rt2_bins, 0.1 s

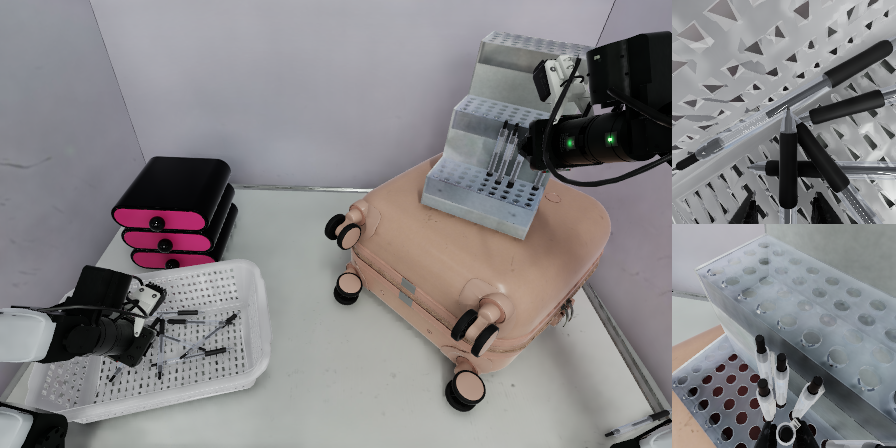R 367 -277 383, 81 17 -56, 21 -98 0, 9. L 240 375 24, 53 1 -85, -32 -93 -21, 30. Camera -176 8 685, 76 1 -65, 3 -100 2

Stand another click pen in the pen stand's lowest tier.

0 128 128 128 128 128 128 254 128 128 128 128 128 128 170
